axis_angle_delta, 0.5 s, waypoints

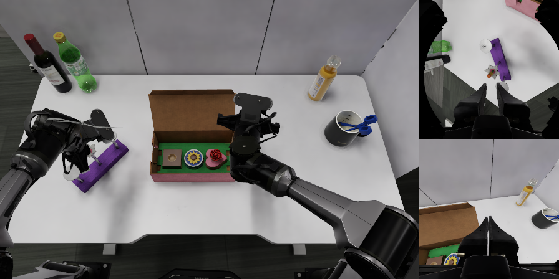R 395 -108 235, 86 -14 -50, -17 -99 -1, 0. L 300 328 184, 24 26 -94, -82 -47 -34, 22. Camera -7 -13 853, 45 1 -89, 2 -100 0

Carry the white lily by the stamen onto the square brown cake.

right position: 0.0 0.0 0.0
left position: 1.5 -0.1 0.3; rotation: -0.79 -0.15 0.60 25.1; gripper: 2.5
